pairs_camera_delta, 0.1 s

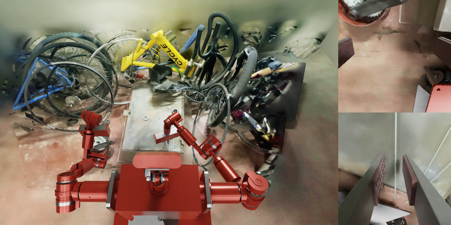R -19 215 1415, -3 51 86, 94 -29 21, 19. L -447 184 1312, 0 57 82, 100 -2 2, 94. Camera 1325, 0 -56 -83

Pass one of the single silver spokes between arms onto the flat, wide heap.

R: position x=+0 y=+1 z=+3 rotation rx=-0.5 ry=+0.5 rz=-0.1 grip=+1 | L: position x=+0 y=+0 z=+0 rotation rx=-0.1 ry=+0.0 rz=+0.0
